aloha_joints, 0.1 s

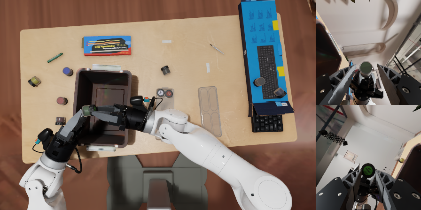R joints -29 -73 -2 -66 127 9 38, 474 203 258, 19 97 17, 45 7 -89, 31. L joints 103 -69 -107 -105 -111 41 -4, 473 237 263, 85 -52 14, -17 -3 98, 51. Camera 444 18 875, 9 -1 -100, 0 -100 1
[1.798, -1.206, -1.868, -1.828, -1.946, 0.713, -0.074, 0.61, -0.506, -1.265, -0.028, -1.158, 2.217, 0.152, 0.660, 0.37]

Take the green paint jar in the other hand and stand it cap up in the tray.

[1.853, -1.176, -1.890, -1.843, -1.966, 0.712, -0.110, 0.65, -0.432, -1.160, -0.059, -1.234, 2.181, 0.219, 0.585, 0.00]
